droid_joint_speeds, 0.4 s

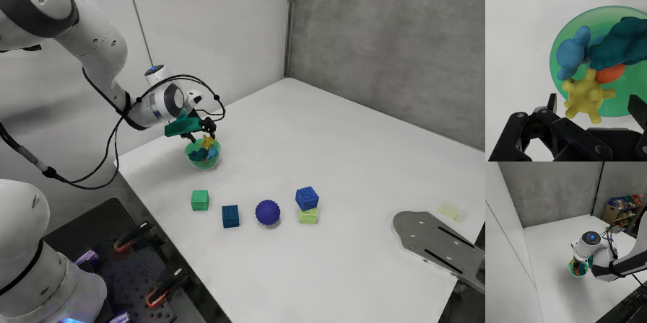R joints 48 43 -19 -113 -12 166 6, 584 306 115, 33 -9 -94, -62 73 -29, 88. Camera 175 -396 730, 48 55 -68, 73 -68 -4

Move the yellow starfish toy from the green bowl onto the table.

[-0.04, 0.10, 0.02, 0.08, 0.00, 0.04, 0.01, 0.00]
